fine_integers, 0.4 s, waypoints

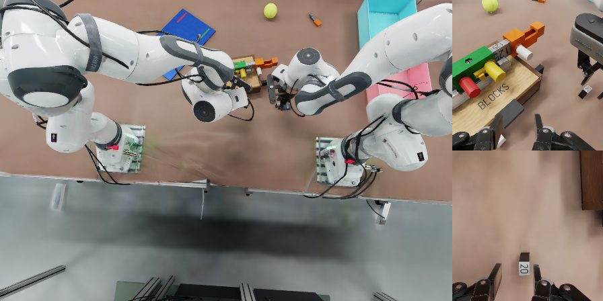R 214 -225 54, -2 1 -100, 99 14 -2, 39. L 206 -31 141, 58 -34 -74, -50 -87 0, 40. Camera -246 9 1035, 22 1 -98, 6 -100 0
21381,-22461,5414,-20409,-23599,33,3861,20609,-3105,14096,26746,-7134,10325,3979

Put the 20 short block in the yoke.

22057,-22589,3757,-20224,-24027,-146,3802,20610,-3110,14100,26743,-7155,10356,4035
